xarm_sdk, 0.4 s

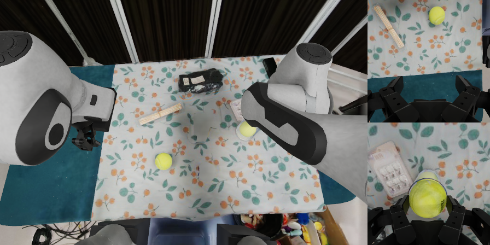R 471 -241 183, 0 0 -100, -100 0 0, 60. L 341 247 320, 3 2 -100, -100 2 -3, 85. Camera 169 -2 851, 36 3 -93, 8 -100 -1
right.set_servo_cartesian([471.1, -241.2, 182.6, 179.9, 0.2, -90.1])
right.set_gripper_position(602)
left.set_servo_cartesian([341.5, 246.8, 320.2, -178.4, 1.2, -91.1])
left.set_gripper_position(849)

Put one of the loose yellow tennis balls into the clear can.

right.set_servo_cartesian([472.7, -241.4, 171.0, 179.9, 0.2, -90.1])
right.set_gripper_position(203)
